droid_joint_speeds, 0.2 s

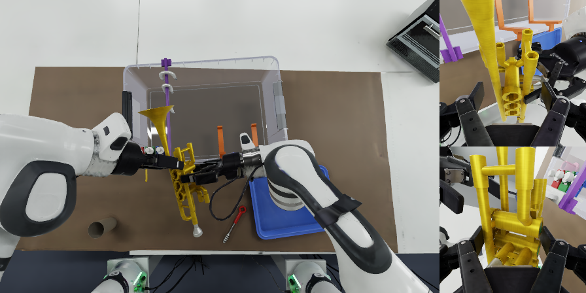R joints 2 9 27 -116 89 115 -51, 456 95 290, -18 97 -18, 32 -12 -94, 76. L joints -5 -10 -13 -111 -40 104 -2, 480 129 332, -8 -58 -81, -3 -81 59, 77. Camera 460 4 891, 13 -1 -99, 1 -100 1

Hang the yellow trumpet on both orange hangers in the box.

[0.00, 0.00, 0.00, 0.00, 0.00, 0.00, 0.00, 0.59, -0.01, 0.01, -0.01, -0.04, -0.02, 0.04, -0.01, 0.13]
